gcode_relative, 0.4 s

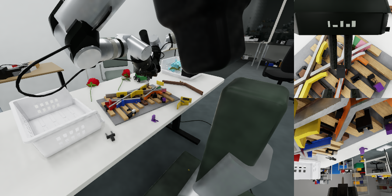R 279 -80 154, -36 63 -69, -86 -51 -1, 13. L 250 -33 183, 33 -59 -73, -87 -49 0, 23. Camera -295 509 447, 62 -62 -48, -70 -71 0

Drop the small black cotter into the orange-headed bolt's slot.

T1 G91 G1 X9.3 Y-15.0 Z-8.3 A-4.7 B-5.7 C7.4 S0.0
T2 G91 G1 X-0.2 Y-0.1 Z0.0 A0.0 B0.0 C0.0 S23.5
